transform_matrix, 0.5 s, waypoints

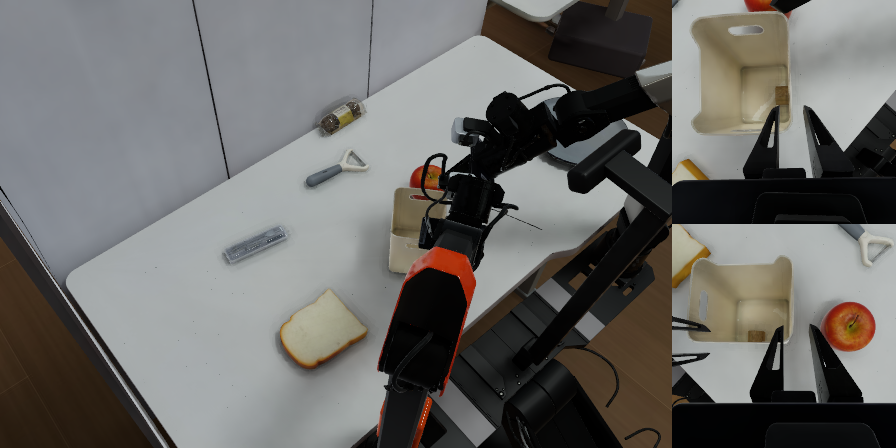R 268 -40 143, 52 51 -68, 68 -73 -4, 24. L 194 35 124, 45 -47 -76, -76 -65 -4, 24. Camera -172 601 978, 47 -40 -79, -65 -76 0
right matrix: 0.520 0.680 0.517 0.268 0.447 -0.732 0.514 -0.040 0.728 -0.036 -0.685 0.143; gripper: 0.024
left matrix: 0.474 -0.759 0.446 0.194 -0.594 -0.650 -0.475 0.035 0.651 -0.040 -0.758 0.124; gripper: 0.024

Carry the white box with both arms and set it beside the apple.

right matrix: 0.513 0.679 0.525 0.248 0.435 -0.733 0.523 -0.058 0.740 -0.040 -0.671 0.169
left matrix: 0.464 -0.759 0.457 0.175 -0.578 -0.650 -0.494 0.055 0.671 -0.035 -0.740 0.154
